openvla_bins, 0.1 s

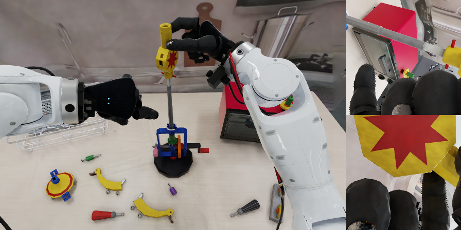R -11 -168 417, -94 3 -35, 28 68 -68, 18, tips -1 -140 191, 3 -170 186, -4 -127 90, 6 -125 86, 10 -127 69. L -90 -10 472, 4 20 98, 95 -31 2, 49, tips -40 128 191, -31 185 187, -11 134 94, -1 132 80, 10 126 67. Camera 697, -3 -69 -72

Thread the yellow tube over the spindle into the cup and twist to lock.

128 135 136 128 128 128 0 128 128 128 128 128 128 128 128 128 128 128 128 128 128 128 128 128 128 128 128 128 141 128 128 128 128 128 128 128 128 128 128 128 128 128 128 128
